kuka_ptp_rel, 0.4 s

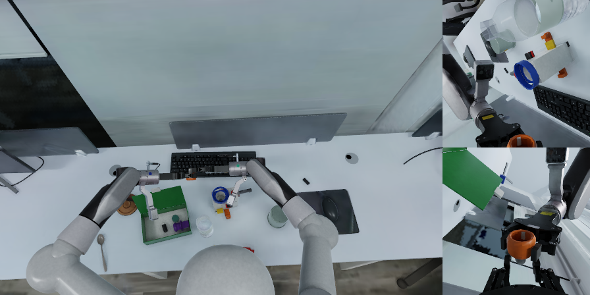R joints 65 19 -68 -51 -71 -49 -40, 522 98 261, 0 100 1, -37 0 93, 32. L joints -96 54 105 -80 49 -48 20, 502 122 254, 19 -87 -46, 32 50 -81, 41. Camera 55 -5 1252, 50 0 -87, -4 -100 -2

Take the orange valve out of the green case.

R: PTP_REL {A1 0.11, A2 -1.62, A3 0.01, A4 0.72, A5 0.36, A6 0.53, A7 1.00}
R: GRIP(31.8)
L: GRIP(0.0)
